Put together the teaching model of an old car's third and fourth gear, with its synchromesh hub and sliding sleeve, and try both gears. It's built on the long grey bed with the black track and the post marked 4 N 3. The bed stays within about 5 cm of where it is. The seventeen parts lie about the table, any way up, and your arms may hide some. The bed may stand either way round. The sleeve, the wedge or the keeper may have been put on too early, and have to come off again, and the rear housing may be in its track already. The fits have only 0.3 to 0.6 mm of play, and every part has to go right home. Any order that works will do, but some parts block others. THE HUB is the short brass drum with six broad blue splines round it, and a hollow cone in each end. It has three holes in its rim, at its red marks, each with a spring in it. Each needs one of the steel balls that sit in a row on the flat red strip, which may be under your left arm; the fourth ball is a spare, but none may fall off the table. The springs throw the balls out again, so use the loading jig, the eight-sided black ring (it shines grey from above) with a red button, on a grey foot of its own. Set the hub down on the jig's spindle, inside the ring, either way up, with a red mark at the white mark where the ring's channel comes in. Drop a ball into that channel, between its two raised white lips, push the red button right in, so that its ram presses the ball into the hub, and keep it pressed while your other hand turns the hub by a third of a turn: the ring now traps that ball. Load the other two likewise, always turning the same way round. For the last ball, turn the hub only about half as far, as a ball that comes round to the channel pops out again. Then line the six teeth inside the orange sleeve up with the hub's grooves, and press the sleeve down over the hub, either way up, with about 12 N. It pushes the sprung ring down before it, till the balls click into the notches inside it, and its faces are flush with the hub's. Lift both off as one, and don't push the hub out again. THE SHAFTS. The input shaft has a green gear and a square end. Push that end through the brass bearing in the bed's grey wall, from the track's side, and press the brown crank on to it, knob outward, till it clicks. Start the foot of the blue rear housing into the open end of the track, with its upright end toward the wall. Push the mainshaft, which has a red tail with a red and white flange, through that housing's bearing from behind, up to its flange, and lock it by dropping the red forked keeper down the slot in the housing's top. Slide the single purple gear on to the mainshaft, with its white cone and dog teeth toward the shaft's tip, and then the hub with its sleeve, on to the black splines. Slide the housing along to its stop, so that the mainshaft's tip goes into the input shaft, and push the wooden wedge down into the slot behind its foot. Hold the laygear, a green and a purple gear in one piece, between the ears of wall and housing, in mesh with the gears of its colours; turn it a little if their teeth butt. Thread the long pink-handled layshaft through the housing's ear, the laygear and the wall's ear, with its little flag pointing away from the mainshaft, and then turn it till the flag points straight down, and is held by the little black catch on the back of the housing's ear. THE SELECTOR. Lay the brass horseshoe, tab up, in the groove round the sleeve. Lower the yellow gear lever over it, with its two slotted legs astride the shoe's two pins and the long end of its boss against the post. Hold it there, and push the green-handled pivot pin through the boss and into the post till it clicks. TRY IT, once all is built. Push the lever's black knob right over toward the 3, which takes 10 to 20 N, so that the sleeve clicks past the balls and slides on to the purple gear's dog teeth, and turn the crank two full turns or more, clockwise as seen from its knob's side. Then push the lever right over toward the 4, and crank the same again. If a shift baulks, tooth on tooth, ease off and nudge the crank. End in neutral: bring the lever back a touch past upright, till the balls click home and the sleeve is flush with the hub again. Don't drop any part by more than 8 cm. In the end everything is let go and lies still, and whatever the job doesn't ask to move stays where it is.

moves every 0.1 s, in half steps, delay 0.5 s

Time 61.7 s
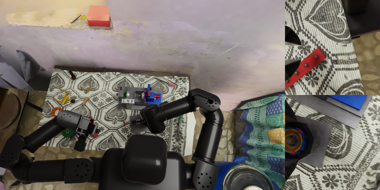C572 R512790304500600500542500409067e577697303 L426791284500600501404500528026e371705241

hold
hold
hold
hold
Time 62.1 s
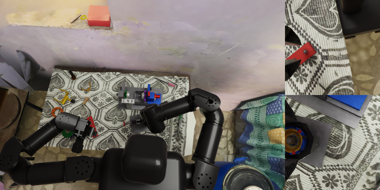C572 R512790305500600500542500409067e577696303 L424793282500600500404500527026e370704239

hold
hold
L500526500
L500548500
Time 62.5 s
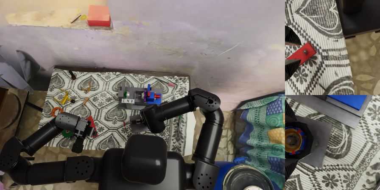C572 R512790304500600500542500409067e577696303 L424793283500600500404500527026e370704239

L500544494
L499536494
L499532496
L499522496
L499516496
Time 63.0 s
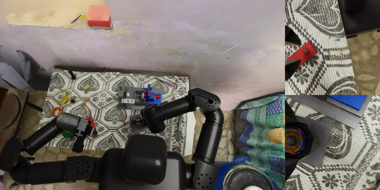C572 R512790304500600500542500409067e577696303 L424796284500600501404499527026e371704240

L498516499
L499512496498498500480
L499504496498498500480
L499502496498500500486
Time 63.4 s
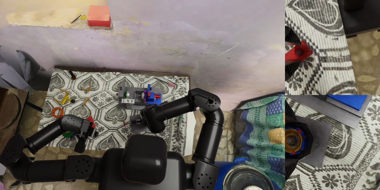C572 R512790304500600500542500409067e577696303 L424803283500600500404500527026e371705242

hold
hold
hold
hold
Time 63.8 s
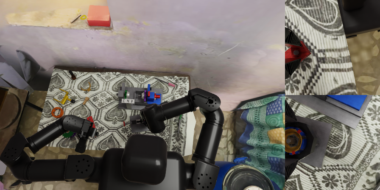C572 R512790304500600500542500409067e577696303 L424805283500600500404500527009e371706243

L498482499
L498464499
L500472506
L500490506
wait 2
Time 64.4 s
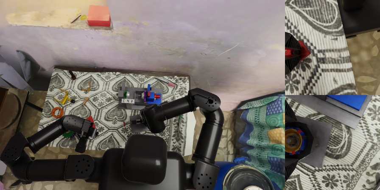C572 R512790304500600500542500409067e577696303 L424804282500600499404500527009e371705243

L518468506501500496500
L535438510502502491500
L565428523504504484500
L585434528506504482500
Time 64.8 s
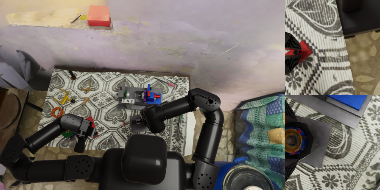C572 R512790304500600500542500409067e577696303 L424801282499600499404500527009e371705242

L583452529506504484500
L574468523505504486500
L569476520505502486500
L547484513504502491500
L548488513502502491500
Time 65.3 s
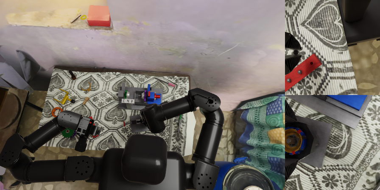C572 R512790304500600500542500409067e577696303 L434790284508600499404508527009e371704243

L562488518503502489500
L573486519503504487500
L548490511502502491500
L548494513502502491500
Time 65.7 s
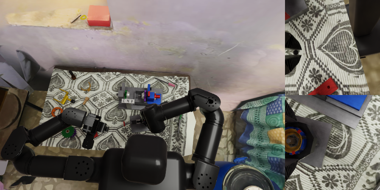C572 R512790304500600500542500409067e577696303 L449783289518598502406516530009e372705252

L562496518503502487500
L573496519504502484500e519522545
L546498511502502491500e513520528
L548500509502502491500
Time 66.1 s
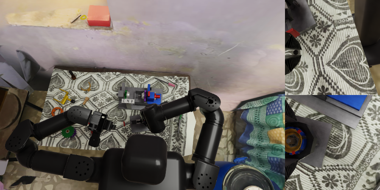C572 R512790304500600500542500409067e577696303 L460781292525597503408523531009e374706260

L562502518503502489500
L573502519503502487500
L546502511502500491500
L542504510502500491500
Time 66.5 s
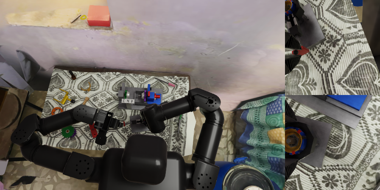C572 R512790304500600500542500409067e577696303 L472780295533594505410530533009e377708267

L552504512501502489500
L559510514501502487500
L555514515503502487500
L539522509502502491500e518532514
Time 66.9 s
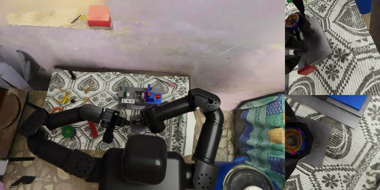C572 R512790304500600500542500409067e577696303 L484781298540592507413535535009e381711274

L523530502e515532509
L510520500498500499510
L504506499500498500510
L500500502500498500508
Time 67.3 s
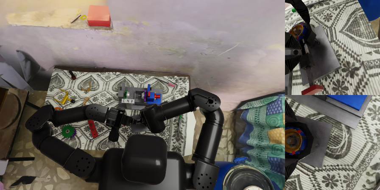C572 R512790304500600500542500409067e577696303 L495782301548587508417542537009e385714279

hold
hold
hold
hold
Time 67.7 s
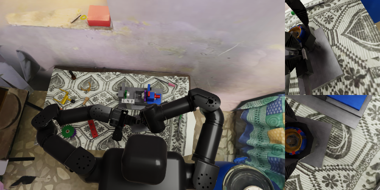C572 R512790304500600500542500409067e577696303 L498786302549587508417543537015e387718281

L493470498
L489440497
L469412499504502499493
L453404495504502499493
L437436495504500501491
L432472492504500501494
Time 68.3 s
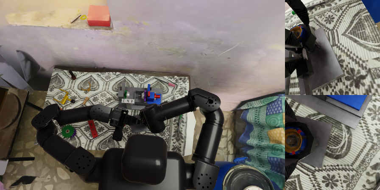C572 R512790304500600500542500409067e577696303 L497784301549587507417544536018e386716280

L433490488
L444516491500498500493
L451544494500498500495
L453560487
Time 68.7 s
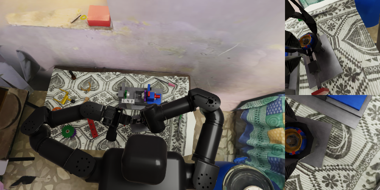C572 R512790304500600500542500409067e577696303 L488768299549587508418543537011e381710273

L462566489
L475564492
L484556492
L488544495
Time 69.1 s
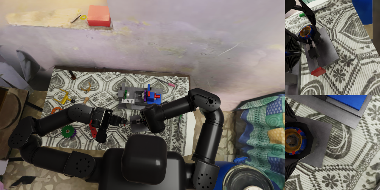C572 R512790304500600500542500409067e577696303 L477771298550586509418543537000e375706261

L493524496
L495520497
L496522499
L496524499
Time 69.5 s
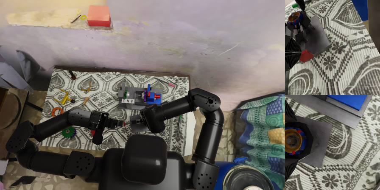C572 R512790304500600500542500409067e577696303 L471783296549587508418543537000e373707256

L498520499
L500518498
L500516498
L498516499
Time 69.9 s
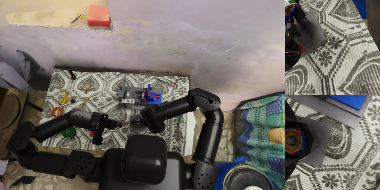C572 R512790304500600500542500409067e577696303 L470788296549587508418543537000e373708256

L498516499
L500512498
L500506500
hold
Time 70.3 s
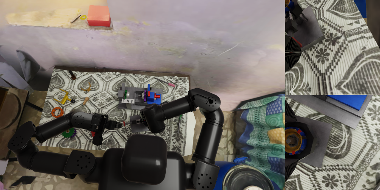C572 R512790304500600500542500409067e577696303 L470791296549587508418543537000e373709256

hold
hold
hold
L521500503
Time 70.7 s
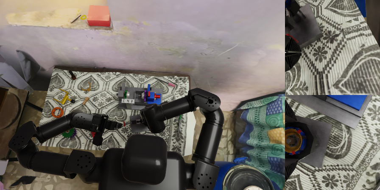C572 R512790304500600500542500409067e577696303 L469793296549587508418543537000e374709256

L543500508
L553500507
L553502505
R500500500500500500474e496482499 L542502504
R500500500500500500474e496480499 L530500503
R501500504502500500479 L515500501
R500502500500500500489 L506500499
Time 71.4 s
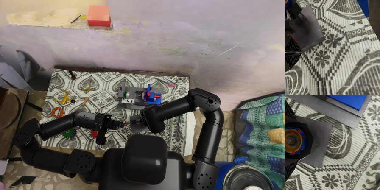C572 R512790304500600500542500409067e577695303 L476793297549587508417543536000e376712262

R500502500500534500489 L506498499
R500500500500568500489 L506498499
R498500499499582502490e484554502 L504498499
R498500499499590502490 L504498499
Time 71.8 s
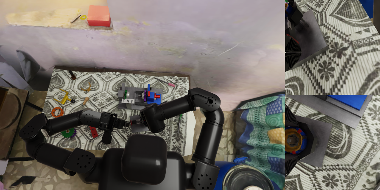C572 R512790304500600500542500409052e576695303 L481794298549587508417543536000e378715267

R498500500498602500490 L504498499
R499500502498616499490e521444495
R500500500500500500490 L500500500
R500500500500500500490 L500500500
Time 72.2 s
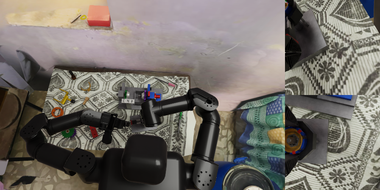C572 R512790304500600501513501401052e576703304 L482794298549587508417543536000e379715267

R497500495
R497500497
R497500497
R497500497
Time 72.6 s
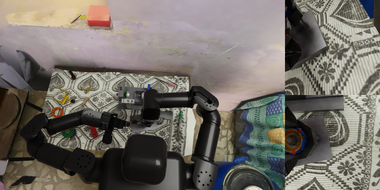C572 R513790305498600501495501400052e576702303 L482794298549587508417543536000e379715268

R498500499496526499490
R500502498493550498490
R500502500495568497490
R500502498498578499490e525468494
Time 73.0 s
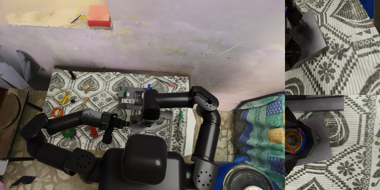C572 R513790305498600503496502400052e576701303 L482794298549587508417543536000e379715268

R500502498498584500490
R500502498498588500490
R499502496498584500490
R499502496500580502490
R499502496500576502490e550536479
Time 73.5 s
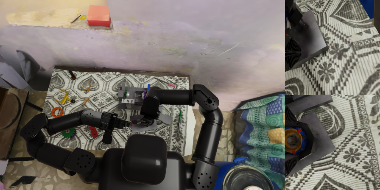C572 R513790305500600501459501409052e578698303 L482794298549587508417543536000e379715268

R499502494498574500490e543542481
R499502494498570500490
R497502495499568502490
R497502495499538502514 L476500496
